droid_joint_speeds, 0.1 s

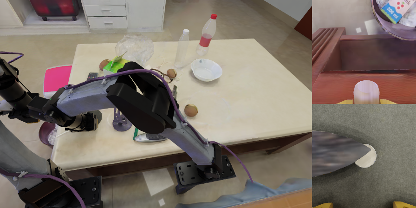R joints 67 135 104 -51 23 69, 245 187 15, 41 -3 -91, -7 -100 0, 35. L joints 26 106 67 -50 -1 -63, 290 374 33, 0 3 -100, 100 -2 0, 13. Camera -101 6 565, 59 -17 -79, -18 -98 7

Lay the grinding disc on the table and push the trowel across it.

[-0.01, 0.01, 0.03, -0.03, -0.02, -0.01, 0.69, 0.00, 0.00, 0.00, 0.00, 0.00, -0.01, 0.92]
